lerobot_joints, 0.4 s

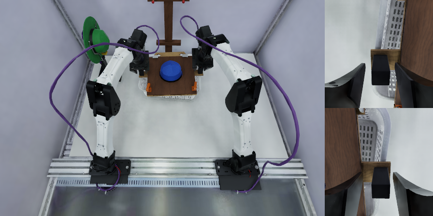R joints 17 131 132 -64 8 14, 500 -160 147, 48 1 -88, 2 -100 0, 50. L joints -19 129 128 -63 -10 -17, 490 165 148, 47 3 -88, 3 -100 -1, 49. Camera -117 18 842, 47 4 -88, 0 -100 -4
{"right_j1.pos": 17.1, "right_j2.pos": 130.7, "right_j3.pos": 132.1, "right_j4.pos": -63.6, "right_j5.pos": 7.6, "right_j6.pos": 14.3, "right_grip.pos": 58, "left_j1.pos": -18.7, "left_j2.pos": 128.9, "left_j3.pos": 128.4, "left_j4.pos": -63.0, "left_j5.pos": -9.7, "left_j6.pos": -17.2, "left_grip.pos": 57}

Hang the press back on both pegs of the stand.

{"right_j1.pos": 17.0, "right_j2.pos": 130.7, "right_j3.pos": 132.1, "right_j4.pos": -64.2, "right_j5.pos": 7.7, "right_j6.pos": 14.3, "right_grip.pos": 58, "left_j1.pos": -18.6, "left_j2.pos": 129.3, "left_j3.pos": 128.4, "left_j4.pos": -62.2, "left_j5.pos": -9.0, "left_j6.pos": -16.1, "left_grip.pos": 58}
